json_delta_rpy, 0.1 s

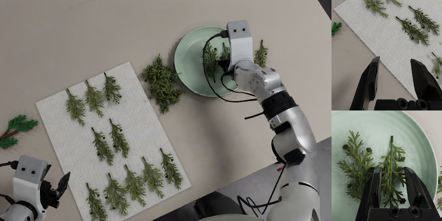R 417 -249 21, 61 -12 -78, -22 -98 -2, 29. L 283 230 88, 55 -49 -67, -66 -75 1, 41. Camera 89 54 926, 27 -11 -96, -36 -93 0

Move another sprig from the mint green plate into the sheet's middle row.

{"right": {"position": {"x": 0.1, "y": 0.0, "z": 1.5}, "grip": 0.00}, "left": {"grip": 0.52}}
